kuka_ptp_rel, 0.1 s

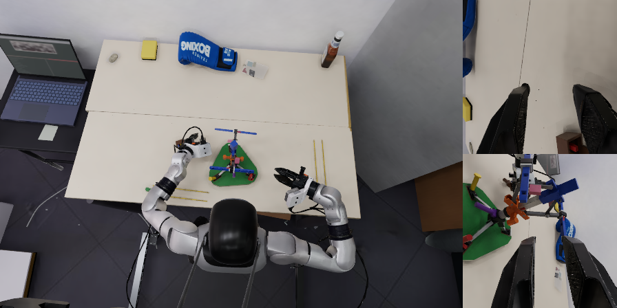R joints 15 -76 -36 -26 34 -27 52, 223 -134 253, 44 85 -27, 51 1 86, 22. L joints -40 49 -35 1 14 27 -31, 405 167 59, 76 -22 -61, -65 -18 -74, 36. Camera -13 14 1079, 33 1 -94, 6 -100 1

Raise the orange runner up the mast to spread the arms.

R: GRIP(22.1)
L: PTP_REL {A1 -0.76, A2 -0.37, A3 0.71, A4 2.67, A5 -2.66, A6 -2.03, A7 -2.69}
L: GRIP(35.8)
